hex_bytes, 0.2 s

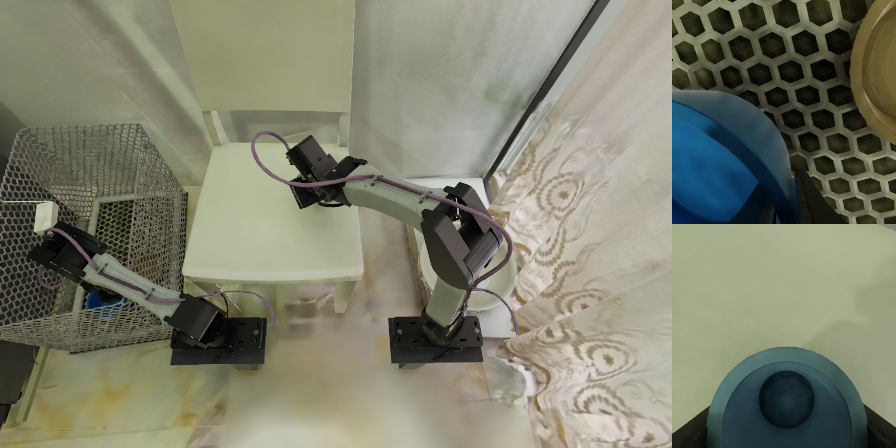R -53 770 497, -27 82 51, 87 -2 49, 54. L -655 1177 357, -20 98 9, 82 12 56, 8. Camera 1232, 1 89 46, 100 -2 0

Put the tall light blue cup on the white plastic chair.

7827FB8977F17EE801DB17D7818898800800800FFF
